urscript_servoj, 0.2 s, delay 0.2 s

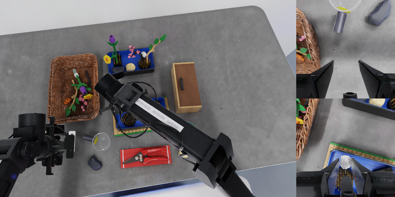R joints 44 139 128 -60 9 26, 410 56 76, 34 9 -94, 28 -96 1, 24. L joints -3 84 56 -49 2 94, 288 279 80, 20 -4 -98, -97 12 -20, 53. Camera 161 0 743, 36 -5 -93, -13 -99 0
servoj([0.7689, 2.4309, 2.2259, -1.0512, 0.1657, 0.4490]) # right
rq_move(187) # right
servoj([-0.0527, 1.4702, 0.9794, -0.8541, 0.0297, 1.6371]) # left
rq_move(102) # left

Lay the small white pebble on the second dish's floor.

servoj([0.7824, 2.4336, 2.0635, -0.8965, 0.1646, 0.4545]) # right
rq_move(255) # right
servoj([-0.1807, 1.4095, 0.9051, -0.8769, 0.0440, 1.1802]) # left
rq_move(36) # left
